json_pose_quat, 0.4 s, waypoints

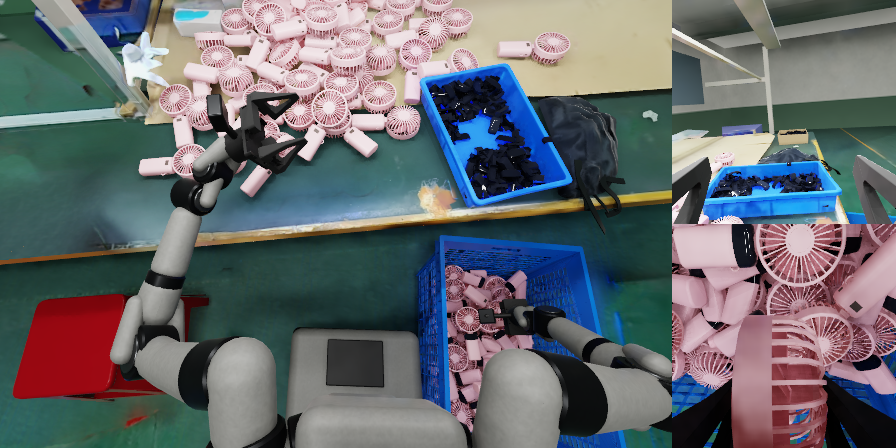R 220 -474 -344, -5 -11 -99, 100 1 -5, 47. L 486 132 259, 17 -90 40, -97 -21 -7, 89. Camera 124 47 678, 38 2 -93, 3 -100 -2
{"right": {"position": [0.220, -0.474, -0.344], "rotation": [0.020, 0.701, 0.710, -0.055], "gripper": 0.047}, "left": {"position": [0.486, 0.132, 0.259], "rotation": [0.509, 0.408, -0.367, 0.663], "gripper": 0.089}}

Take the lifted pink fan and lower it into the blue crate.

{"right": {"position": [0.158, -0.492, -0.403], "rotation": [0.055, 0.642, 0.754, -0.125], "gripper": 0.003}, "left": {"gripper": 0.090}}
